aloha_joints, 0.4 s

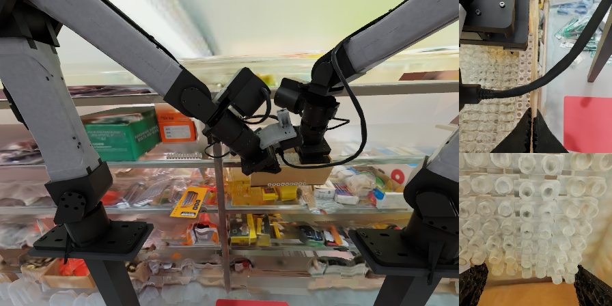R joints 45 76 45 -43 19 -52, 223 -165 386, 42 -5 -91, 91 8 41, 78. L joints -74 87 46 -3 -7 22, 130 -70 407, 30 -65 -70, -94 -7 -34, 3. Camera -245 1 598, 93 9 -37, 8 -100 -4
[-1.284, 1.515, 0.796, -0.056, -0.116, 0.381, 0.03, 0.788, 1.325, 0.785, -0.748, 0.330, -0.907, 0.83]

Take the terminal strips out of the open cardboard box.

[-1.283, 1.517, 0.799, -0.054, -0.111, 0.384, 0.00, 0.732, 1.291, 0.765, -0.682, 0.166, -0.979, 0.79]
